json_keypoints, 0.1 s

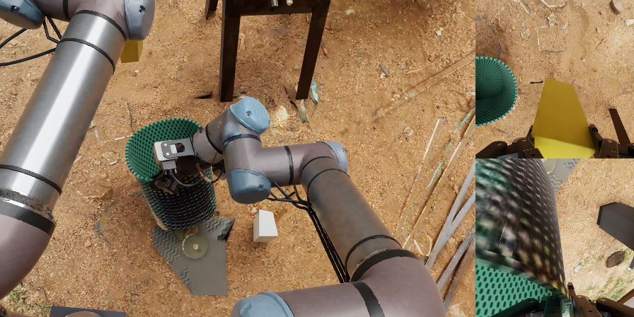R 368 146 305, -33 63 -71, -89 4 45, 10. L 660 231 504, 9 -25 -96, 96 29 2, 60. Camera 152 16 1307, 28 -5 -96, 9 -99 8
{"right": {"points": [407.4, 70.8, 390.0, 381.5, 145.5, 298.5, 354.3, 146.6, 312.1]}, "left": {"points": [648.7, 261.0, 619.3, 697.9, 242.6, 504.3, 621.3, 219.8, 502.9]}}

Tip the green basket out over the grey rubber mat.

{"right": {"points": [401.8, 63.2, 368.7, 383.3, 147.7, 285.0, 363.9, 145.6, 289.5]}, "left": {"points": [648.8, 260.9, 619.2, 678.7, 236.9, 503.7, 640.5, 225.6, 503.0]}}
